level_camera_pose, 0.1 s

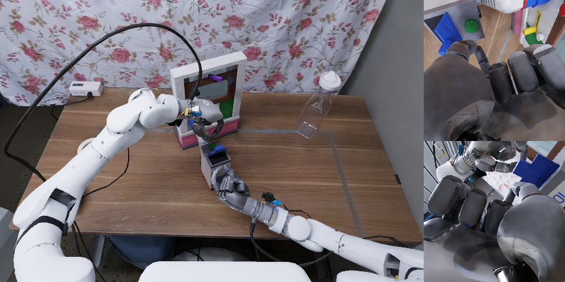R 46 751 449, -23 -30 93, 88 33 33, 0, tips -30 -163 225, -30 -167 226, -13 -144 135, 8 -147 132, 29 -154 129. L 16 715 537, 1 100 1, 59 -2 81, 0, tips -51 161 219, -53 166 219, -25 147 126, -5 153 128, 13 161 121. Camera 968, 1 81 59, 100 -2 0
R512688362477470593588533533000t500500500i500500500m500500500r500500500l500500500 L504679384501600501559498581000t500500500i500500500m500500500r500500500l500500500

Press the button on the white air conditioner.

Rt499501501 L505679385500600500560500580000
